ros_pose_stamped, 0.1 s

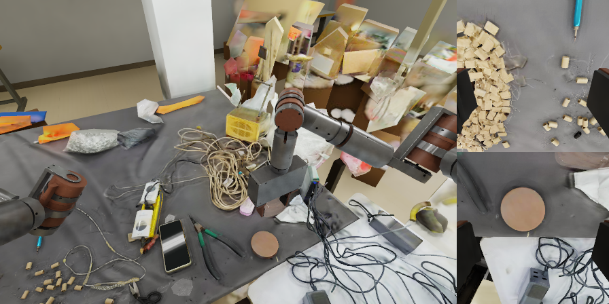R 520 -125 178, -1 0 -100, 44 -90 0, 72. L 444 675 147, 0 0 -100, 36 -93 0, 71. Base. Camera 152 0 691, 76 -1 -65, -2 -100 -1
right_pose: {position: {x: 0.5200, y: -0.1246, z: 0.1781}, orientation: {x: -0.975, y: -0.224, z: 0.003, w: 0.000}}
right_gripper: {position: 0.0720}
left_pose: {position: {x: 0.4438, y: 0.6750, z: 0.1469}, orientation: {x: -0.984, y: -0.181, z: -0.002, w: 0.001}}
left_gripper: {position: 0.0714}
base: {forward: 0.0000, left: 0.0000, turn_left: 0.000}

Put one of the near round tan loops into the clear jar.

right_pose: {position: {x: 0.5199, y: -0.1244, z: 0.1781}, orientation: {x: -0.975, y: -0.224, z: 0.003, w: 0.000}}
left_pose: {position: {x: 0.4436, y: 0.6751, z: 0.1470}, orientation: {x: -0.984, y: -0.181, z: -0.002, w: 0.001}}
left_gripper: {position: 0.0720}
base: {forward: -0.0011, left: -0.0006, turn_left: -0.002}
